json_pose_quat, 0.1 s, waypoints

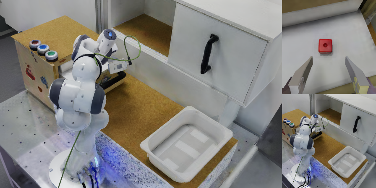R 325 274 192, 14 54 -83, 97 -25 0, 62. Camera -621 -871 1247, 58 48 -66, 67 -74 5
{"arm": {"position": [0.325, 0.274, 0.192], "rotation": [0.177, -0.756, -0.586, -0.232], "gripper": 0.062}}

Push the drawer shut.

{"arm": {"position": [0.327, 0.204, 0.196], "rotation": [0.133, -0.741, -0.637, -0.164]}}
